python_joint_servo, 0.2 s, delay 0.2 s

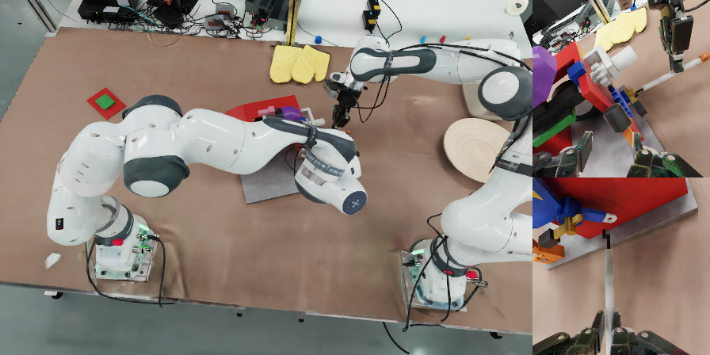R joints -13 46 45 -99 -6 112 -63, 458 -186 71, -52 20 -83, 85 17 -49, 9. L joints -80 37 -4 -91 56 105 -92, 289 -86 167, 75 25 -62, -7 -89 -45, 44. Camera -283 28 1110, 44 3 -90, 9 -100 1
right.servo_j([-0.222, 0.806, 0.785, -1.730, -0.096, 1.958, -1.099])
right.gripper.move(0.009)
left.servo_j([-1.395, 0.646, -0.062, -1.593, 0.980, 1.835, -1.612])
left.gripper.move(0.044)

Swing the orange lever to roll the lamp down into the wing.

right.servo_j([-0.209, 0.835, 0.780, -1.709, -0.109, 1.958, -1.081])
right.gripper.move(0.000)
left.servo_j([-1.353, 0.685, -0.121, -1.527, 1.027, 1.777, -0.764])
